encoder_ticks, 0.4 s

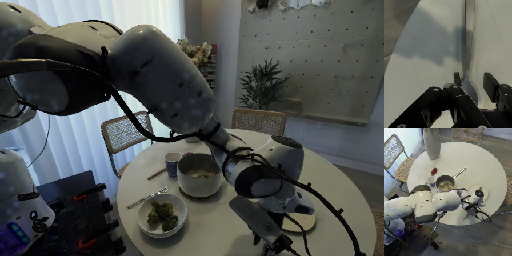R joints -49 56 17 -88 -24 138 -18, 555 -389 52, -6 -1 -100, 6 100 -1, 32. Camera 181 -579 590, 52 76 -39, 82 -57 -2
1492,2690,2236,1051,1773,3621,1848,32

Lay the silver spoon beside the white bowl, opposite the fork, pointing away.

1493,2734,2227,1066,1766,3652,1847,32
